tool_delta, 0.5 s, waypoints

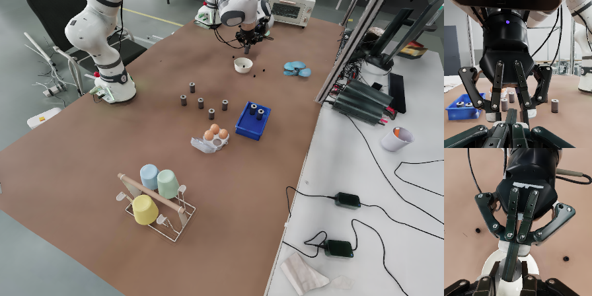R 188 610 1187, 17 86 47, 96 -4 -28, 30. L 190 591 1192, -49 1 -87, -87 5 49, 0. Camera 769, 5 82 58, 100 -6 0

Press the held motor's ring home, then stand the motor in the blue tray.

R381532455504499501470 L520533379508468492501
